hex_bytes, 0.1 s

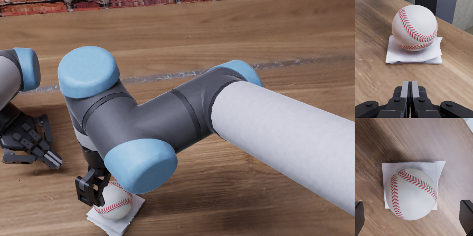R -110 746 396, 1 100 -1, -51 0 -86, 85. L -249 830 487, 76 45 -46, -51 -1 -86, 1. Camera 888, 0 81 58, 100 0 0

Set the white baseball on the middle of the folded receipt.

8327FF7BC80080080000C800800800800800800FFF
